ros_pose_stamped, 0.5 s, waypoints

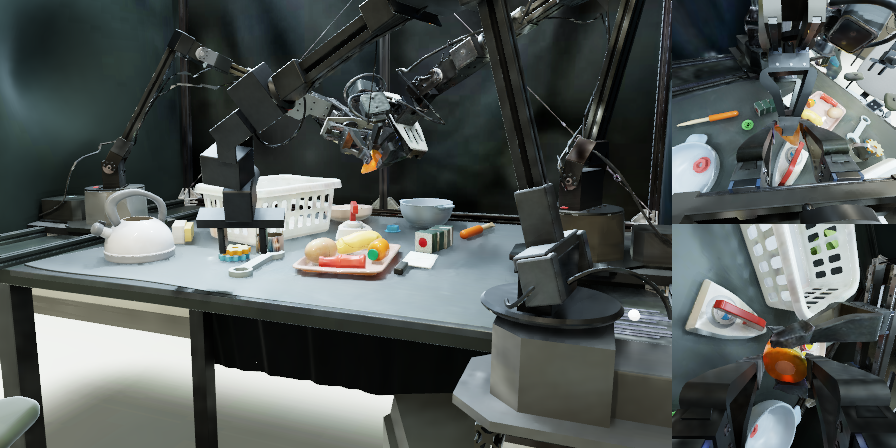R 147 -80 167, 25 68 -69, 48 53 70, 32. L 150 -77 164, -54 -73 -41, -84 52 19, 30. Camera -1022 -497 248, 90 39 -17, 40 -92 -1
right_pose: {position: {x: 0.1474, y: -0.0805, z: 0.1671}, orientation: {x: 0.281, y: 0.876, z: 0.392, w: 0.018}}
right_gripper: {position: 0.0316}
left_pose: {position: {x: 0.1495, y: -0.0766, z: 0.1636}, orientation: {x: 0.453, y: -0.708, z: 0.192, w: 0.506}}
left_gripper: {position: 0.0298}

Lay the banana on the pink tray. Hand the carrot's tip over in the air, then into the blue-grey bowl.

right_pose: {position: {x: 0.1457, y: -0.0810, z: 0.1600}, orientation: {x: 0.282, y: 0.879, z: 0.385, w: 0.017}}
right_gripper: {position: 0.0000}
left_pose: {position: {x: 0.1490, y: -0.0780, z: 0.1652}, orientation: {x: 0.451, y: -0.706, z: 0.195, w: 0.510}}
left_gripper: {position: 0.0561}
